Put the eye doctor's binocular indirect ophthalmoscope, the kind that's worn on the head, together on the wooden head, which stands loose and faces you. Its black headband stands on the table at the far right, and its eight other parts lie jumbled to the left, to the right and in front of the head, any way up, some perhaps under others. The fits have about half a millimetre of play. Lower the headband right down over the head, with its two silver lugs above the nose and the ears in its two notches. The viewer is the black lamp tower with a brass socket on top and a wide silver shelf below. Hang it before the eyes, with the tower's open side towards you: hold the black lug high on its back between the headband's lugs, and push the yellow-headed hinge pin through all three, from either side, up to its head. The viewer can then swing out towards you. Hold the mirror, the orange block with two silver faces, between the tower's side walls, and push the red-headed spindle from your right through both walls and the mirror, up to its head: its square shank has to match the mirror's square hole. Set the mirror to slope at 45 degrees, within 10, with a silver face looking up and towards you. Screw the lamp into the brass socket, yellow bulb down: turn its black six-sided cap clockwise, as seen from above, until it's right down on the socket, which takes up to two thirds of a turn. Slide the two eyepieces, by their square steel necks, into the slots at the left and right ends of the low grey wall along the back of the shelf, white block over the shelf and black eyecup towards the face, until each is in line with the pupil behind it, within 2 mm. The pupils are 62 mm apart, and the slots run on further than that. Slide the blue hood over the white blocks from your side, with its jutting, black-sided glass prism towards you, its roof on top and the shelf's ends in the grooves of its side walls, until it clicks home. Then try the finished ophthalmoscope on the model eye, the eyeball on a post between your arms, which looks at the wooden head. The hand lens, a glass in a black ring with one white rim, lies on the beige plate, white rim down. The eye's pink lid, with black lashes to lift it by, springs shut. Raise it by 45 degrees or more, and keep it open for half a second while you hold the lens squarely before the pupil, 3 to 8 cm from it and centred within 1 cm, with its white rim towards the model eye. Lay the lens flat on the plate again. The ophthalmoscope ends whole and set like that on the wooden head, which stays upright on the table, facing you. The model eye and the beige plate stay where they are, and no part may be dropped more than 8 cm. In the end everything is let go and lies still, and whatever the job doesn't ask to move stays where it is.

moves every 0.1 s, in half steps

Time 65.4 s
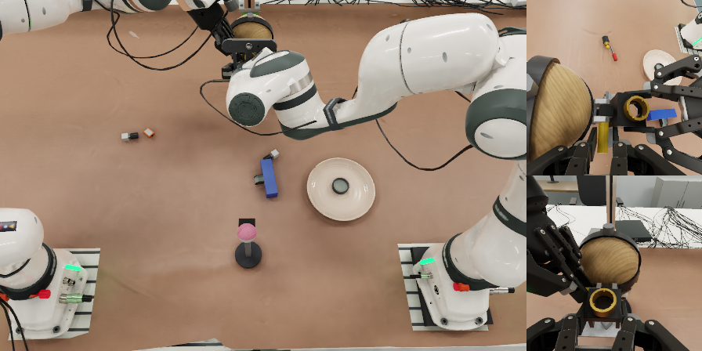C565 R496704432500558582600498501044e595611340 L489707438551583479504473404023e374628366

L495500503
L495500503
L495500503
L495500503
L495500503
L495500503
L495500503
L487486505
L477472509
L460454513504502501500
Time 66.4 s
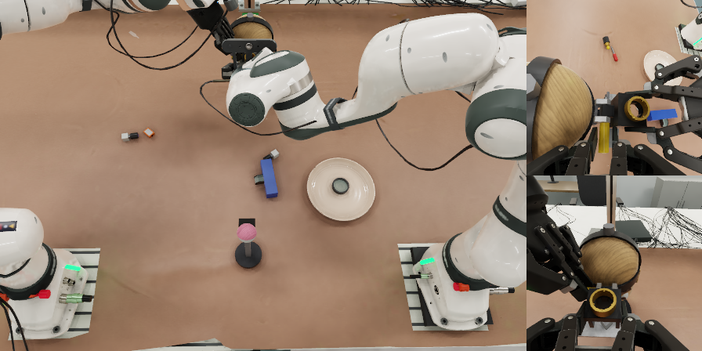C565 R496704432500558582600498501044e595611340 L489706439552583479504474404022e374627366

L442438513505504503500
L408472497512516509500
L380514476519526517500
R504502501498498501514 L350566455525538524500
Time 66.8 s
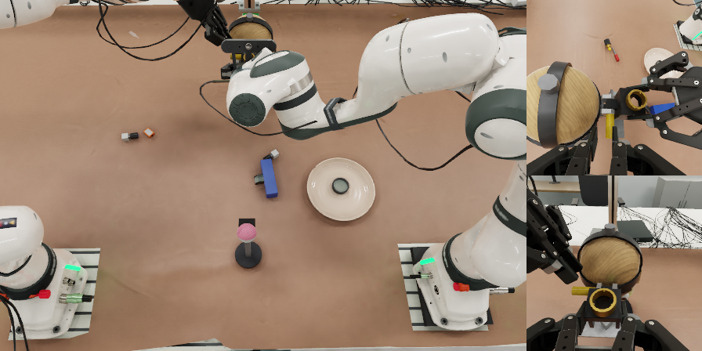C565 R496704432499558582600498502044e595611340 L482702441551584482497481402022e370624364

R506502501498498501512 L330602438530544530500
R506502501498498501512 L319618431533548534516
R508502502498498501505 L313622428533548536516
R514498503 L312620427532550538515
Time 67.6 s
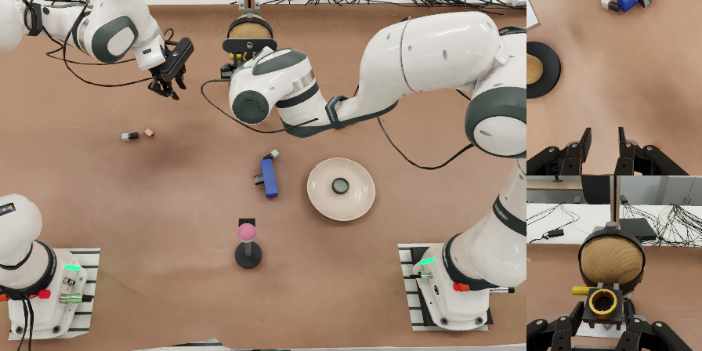C565 R495705433497559581600500504056e595611340 L442735426523597492451504413038e360613352

R510494494 L321600440522548540500
R508482481 L340584448516540537500
R507472469 L358566457513534532500
R510462447500502500500 L384544467510526527500
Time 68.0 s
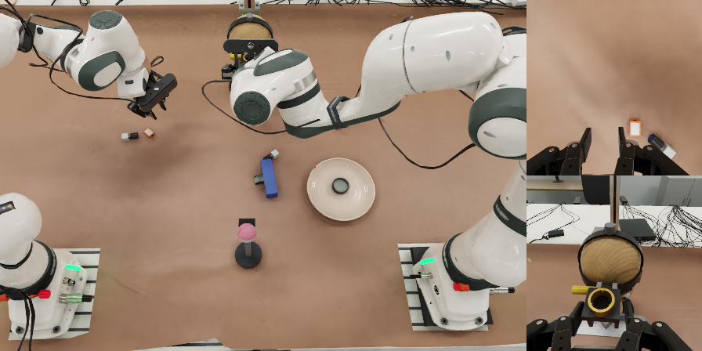C565 R496704432497558581600500504056e596610339 L425749419510599497434504425038e359611349

R513456427498506500500 L401530477509520523500
R543484413488522506500 L416518482508514520500
R571514408477536511500 L427510487506510518500
R604554407469554519500 L437504489504508517500
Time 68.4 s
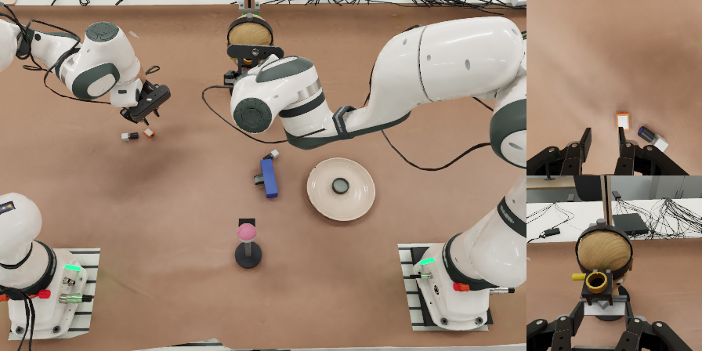C565 R500702421501563578600504495056e600606334 L420753418507600499429504429038e358611349

R625578412464564522500 L445500491505506515500
R637596425464574522480 L448498494503504515500
R640604436464578520480 L448498494503502515500
R639610456468582515483 L448496494503502515500
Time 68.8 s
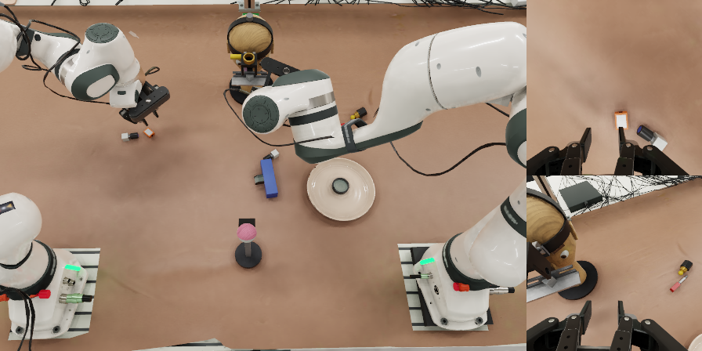C565 R517715412516575565593511465038e603604331 L419753417506600499428504430038e358611349

R638616472471584512500 L448496494503502515500
R631622491475584509500 L454496493501502513500
R620632505476584505500 L468494495502500511500
R605634518482578500500 L482496496501500506500e516490485
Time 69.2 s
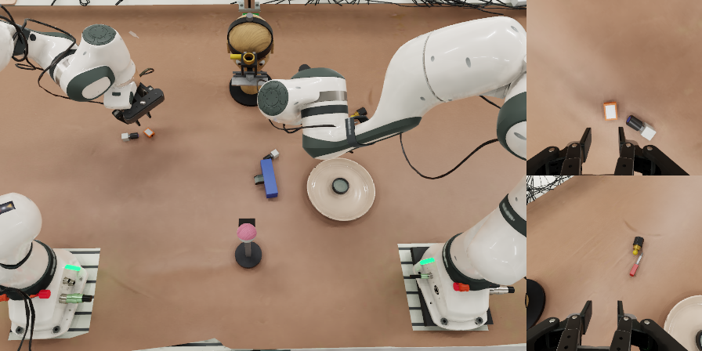C565 R542733410536583543567509426036e603606337 L413753417501600500428501431038e360609346

R591634525482574496500 L495498497
R565614528487562495500
R543596526489552495500 L507502497
R522572520491540496500 L507504497
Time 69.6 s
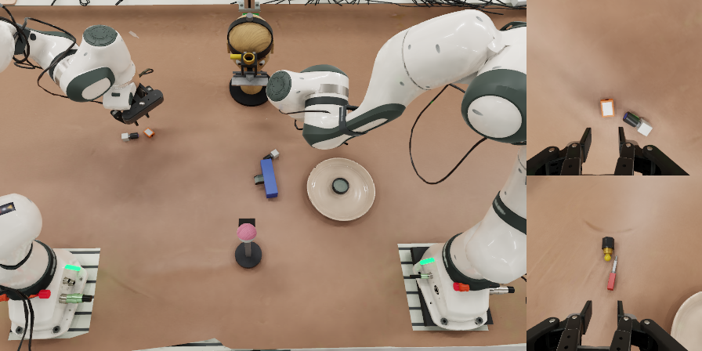C565 R556749415548583527543505410036e599613347 L412752417498600501427500431038e362608345

R511554513493532496500 L506504499
R501538506492524498500 L504504499
R498526501492520498500 L506504499
R493518496492514498500 L506504499
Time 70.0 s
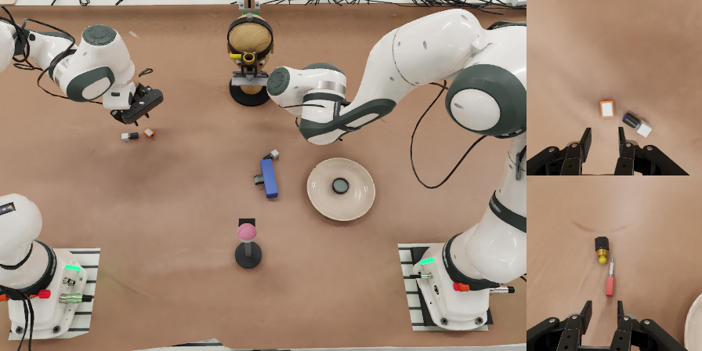C565 R558754418551583522535504406036e597617351 L412752417499600501428500431038e362608345

R491512494494512499500 L506504501
R488512491494510499500 L506504501
R488512491494508499500 L504502501
R488512491494508499500 L504502501
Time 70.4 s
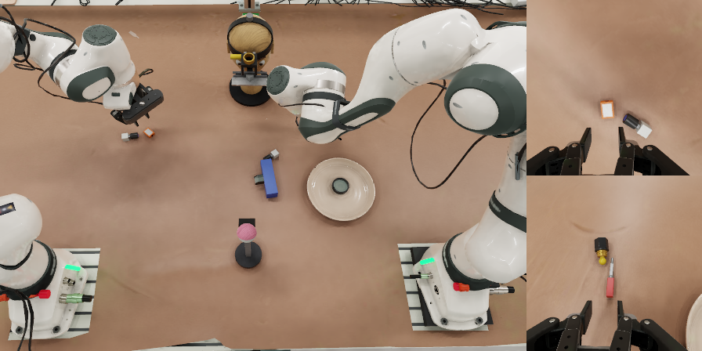C565 R559754418551583522534504406036e596617351 L412752416499600500428500431038e362608345

R488512491494508499500 L503502503
R487510493494506499500 L503502503
R489508493 L503502503
R491506496 L503500505
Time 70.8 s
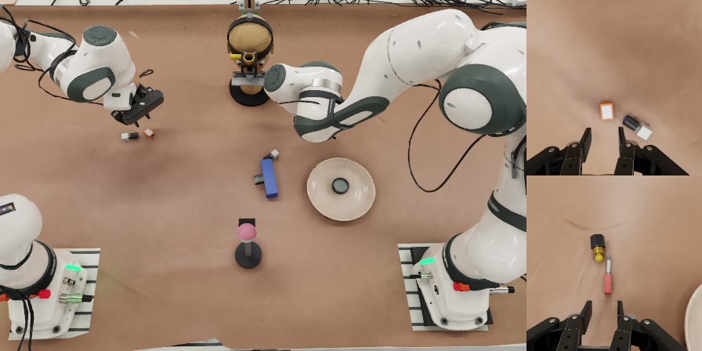C565 R557756417552583518530502405036e595619353 L413753416500600500428499431038e361608345

R495502497 L501498504
L501498506
R502494499 L501498504
R502494499
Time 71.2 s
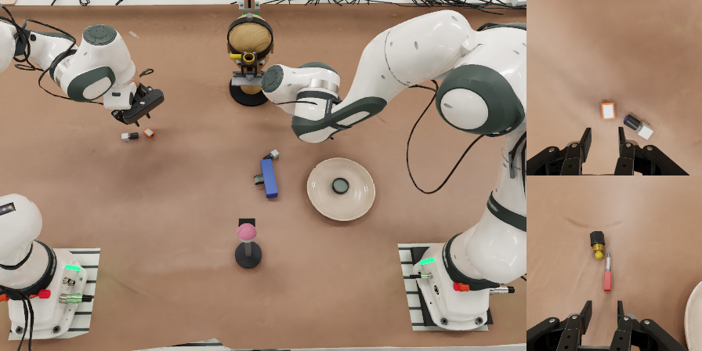C565 R557756417553583518530501405036e594620353 L413752416500600500428500431038e361608345

R504494499
R504494499
R504494499
R504494499
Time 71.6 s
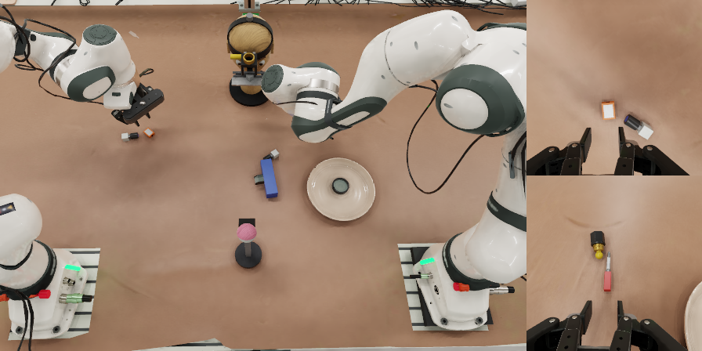C565 R557756417553583518530501405036e594620353 L413753417500600500428500431038e361608345

R504494499
R504494499
R504496499 L500500500500500500494
R504496499 L500500500500500500494
R505500497 L500500500500500500494
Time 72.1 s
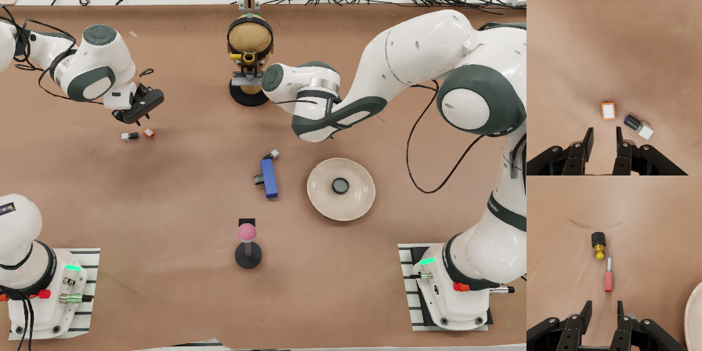C565 R556755417553583518531501405036e595619353 L413753417500600500428500431032e361608345

R505500497
R505502497
R503502497
hold
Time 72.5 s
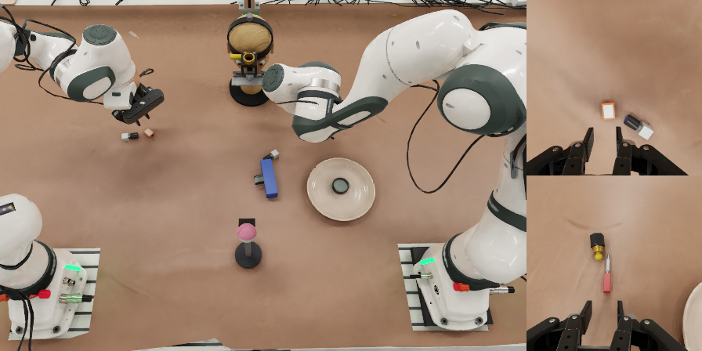C565 R557755417553583518530501405036e595619353 L413753416500600500428500431032e361608345

hold
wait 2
R509506506 L503514495500496500500
R522514509 L507526487500492500500
R536520514 L510536484500490500500
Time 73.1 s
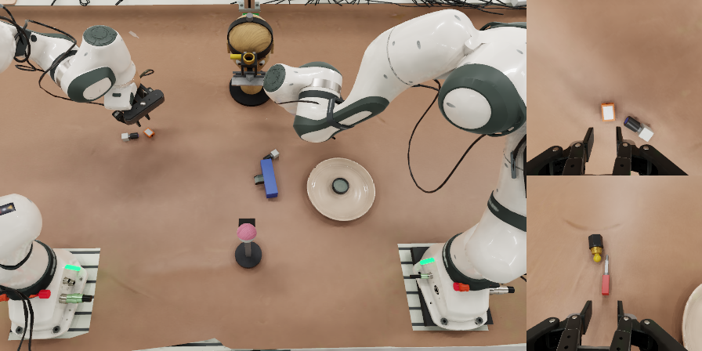C565 R559756417553583517530500405036e595619353 L413754416500600500429500430032e361609346

R545526519 L511544480502486500500
R540528522 L511538480502488500500
R534528522 L508530481502490500500
R524524522504494501500 L503518486501492502500
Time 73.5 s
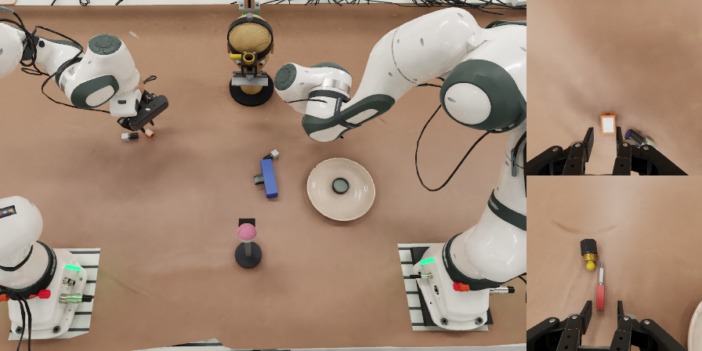C565 R565760417552584514527499404036e597619354 L415759414502600499432500427032e361611350

R516524520504492499500 L498510491503494503500
R512520521506492499500e485508501 L496514493503496503500
R509520523507492497500e484510500 L497522495503496503500
R507518522507492497500 L497528493
